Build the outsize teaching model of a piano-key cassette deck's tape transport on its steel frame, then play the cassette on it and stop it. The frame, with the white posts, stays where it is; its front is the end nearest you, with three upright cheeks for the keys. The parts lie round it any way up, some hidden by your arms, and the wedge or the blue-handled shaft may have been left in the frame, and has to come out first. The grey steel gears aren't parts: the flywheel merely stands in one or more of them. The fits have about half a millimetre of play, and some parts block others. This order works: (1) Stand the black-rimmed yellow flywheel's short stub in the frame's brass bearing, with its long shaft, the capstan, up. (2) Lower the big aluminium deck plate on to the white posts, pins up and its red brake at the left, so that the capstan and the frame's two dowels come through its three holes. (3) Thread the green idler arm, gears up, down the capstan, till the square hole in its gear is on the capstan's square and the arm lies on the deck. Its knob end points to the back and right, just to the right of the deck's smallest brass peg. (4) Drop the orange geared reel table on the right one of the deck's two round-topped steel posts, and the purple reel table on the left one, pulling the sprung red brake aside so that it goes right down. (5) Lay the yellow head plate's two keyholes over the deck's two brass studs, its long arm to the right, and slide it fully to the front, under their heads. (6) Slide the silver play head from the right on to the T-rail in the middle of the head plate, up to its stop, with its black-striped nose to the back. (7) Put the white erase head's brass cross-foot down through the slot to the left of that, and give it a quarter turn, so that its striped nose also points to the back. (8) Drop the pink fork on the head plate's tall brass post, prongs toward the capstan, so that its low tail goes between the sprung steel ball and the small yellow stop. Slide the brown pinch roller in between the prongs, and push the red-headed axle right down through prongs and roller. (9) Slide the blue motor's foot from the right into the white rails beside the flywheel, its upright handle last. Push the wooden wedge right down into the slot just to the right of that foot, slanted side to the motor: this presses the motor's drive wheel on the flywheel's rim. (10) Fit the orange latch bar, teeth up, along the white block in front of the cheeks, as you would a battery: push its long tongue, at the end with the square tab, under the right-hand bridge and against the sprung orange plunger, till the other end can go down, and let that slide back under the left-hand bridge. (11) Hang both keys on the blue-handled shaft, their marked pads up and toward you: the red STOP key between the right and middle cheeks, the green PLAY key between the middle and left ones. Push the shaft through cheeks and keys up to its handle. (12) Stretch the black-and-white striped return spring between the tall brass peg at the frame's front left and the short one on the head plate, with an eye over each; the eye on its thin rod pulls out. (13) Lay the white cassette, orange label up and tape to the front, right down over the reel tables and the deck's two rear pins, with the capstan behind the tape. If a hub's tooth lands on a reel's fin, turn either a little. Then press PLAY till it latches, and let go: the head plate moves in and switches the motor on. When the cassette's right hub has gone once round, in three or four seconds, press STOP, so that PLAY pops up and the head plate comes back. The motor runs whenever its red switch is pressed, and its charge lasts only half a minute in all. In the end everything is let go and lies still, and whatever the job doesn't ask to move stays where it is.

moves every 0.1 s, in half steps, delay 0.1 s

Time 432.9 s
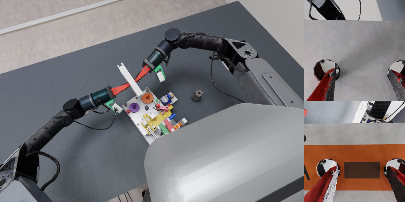C568 R482634326435525428513410458055 L478634325590495543485590542058

R497500497
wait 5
R499498497500498500514
R499500497500498500514
R498500499500500500509
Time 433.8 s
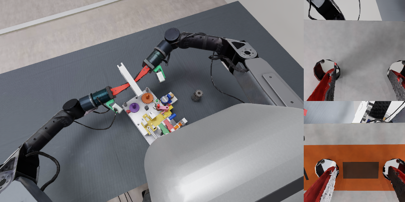C568 R482633326435525428513410458063 L478635325590495543485590541058

L503494499
L501496498
R504500506
R502500505498508504500
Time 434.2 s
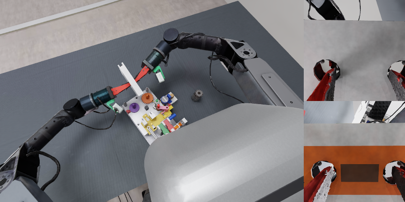C568 R481633325436525427514410458068 L479634325590495543485590542058

R502500505497516507500
R504502506496518509500
R511502511496518509500 L497504501
R511502511497520507500
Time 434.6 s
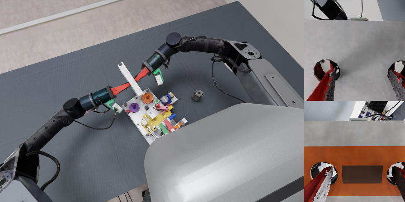C568 R480633324429520433515410458068 L479634325590494542486590542058

R511502511497520507500
R511502511497518507500
R511502511497516507500
R511502509498510504500
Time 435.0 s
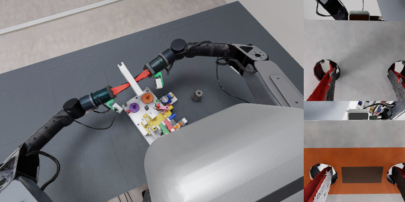C568 R479633325420514441515410458068 L479634325590494543486590542058

R513504510
R511502511
R509500510
R508500512
R509502510
R507500509
R505500509
R506500507
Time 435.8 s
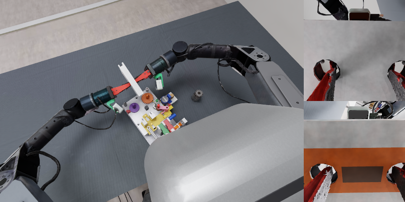C568 R480633325418512444515410459068 L479634325590494542486590542058

R503500503
hold
hold
hold
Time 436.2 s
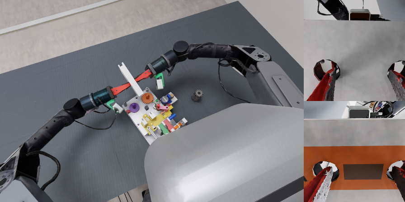C568 R480633326418513444515410458068 L479634325590494542486590542058

R504498502
R506498500
R509498499
R511498500
R506498500
hold
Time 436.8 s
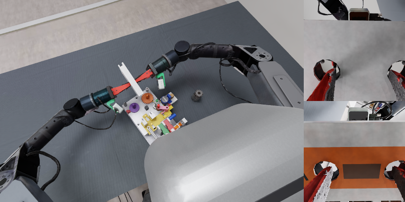C568 R482633326418513444515410458068 L479634325590494542486590542058

R501500498500500500495
R501500498500500500495
R500500500500500500494
hold
